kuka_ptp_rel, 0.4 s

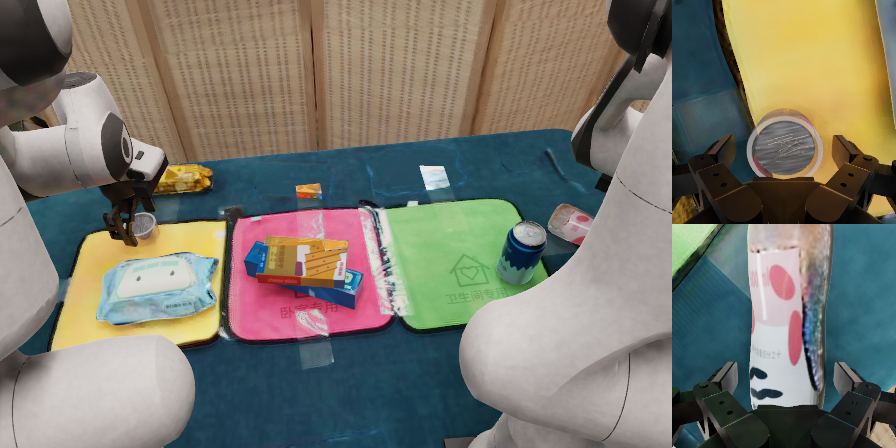R joints -20 17 -17 -140 12 156 -140, 378 -554 39, 0 0 -100, 74 -67 0, 85. L joints 12 20 0 -135 0 155 69, 500 352 32, 0 -1 -100, -98 20 0, 85. Camera -183 -1 771, 66 -3 -75, -7 -100 -2

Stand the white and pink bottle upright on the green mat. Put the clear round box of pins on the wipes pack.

R: PTP_REL {A1 -0.57, A2 1.29, A3 0.75, A4 0.19, A5 0.87, A6 1.06, A7 -0.64}
L: PTP_REL {A1 0.02, A2 1.40, A3 0.00, A4 0.13, A5 -0.01, A6 1.26, A7 0.03}
